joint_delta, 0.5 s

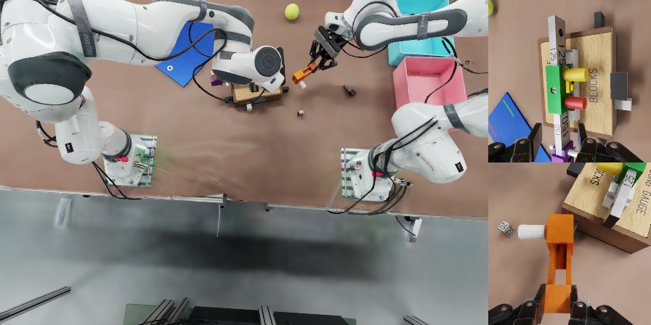R joints -61 44 82 -140 -32 136 -83, 386 -249 124, -22 36 -91, 78 62 5, 27. L joints -71 9 1 -120 34 126 -15, 285 14 204, 47 11 -88, -86 -18 -48, 41. Camera -246 9 1035, 22 1 -98, 6 -100 0

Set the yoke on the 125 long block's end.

R507474471463556647662474 L436620521623569445169501
